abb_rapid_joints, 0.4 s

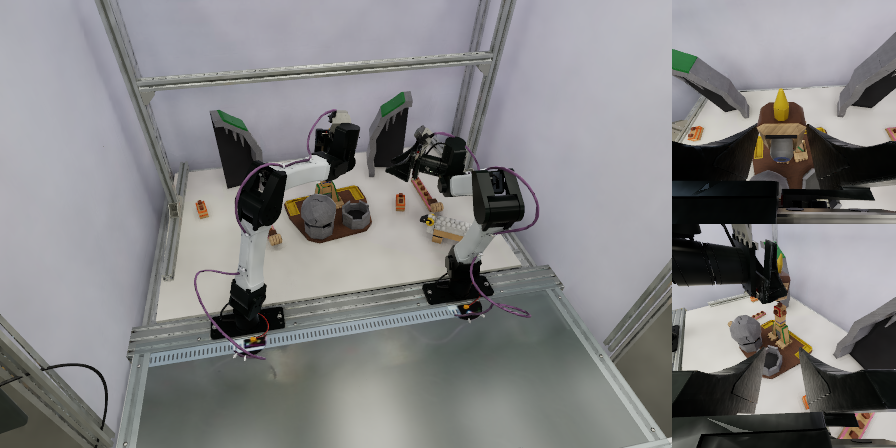R joints -4 74 34 43 -61 2, 340 -181 236, 54 84 4, 84 -54 1, 49. L joints -50 107 88 4 -53 -5, 439 5 256, 98 9 -16, 7 -99 -13, 72. Camera -687 178 999, 72 -13 -69, -18 -98 0
T_ROB_R: MoveAbsJ [-3.7,73.7,34.0,43.3,-60.6,2.2], vmax, fine, tool0;
T_ROB_R: g_MoveTo 49.4;
T_ROB_L: MoveAbsJ [-49.9,107.2,88.3,3.9,-53.3,-5.2], vmax, fine, tool0;
T_ROB_L: g_MoveTo 71.9;

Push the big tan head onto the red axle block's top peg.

T_ROB_R: g_MoveTo 50.2;
T_ROB_L: MoveAbsJ [-49.8,108.5,83.3,21.0,-58.3,-3.7], vmax, fine, tool0;
T_ROB_L: g_MoveTo 30.6;
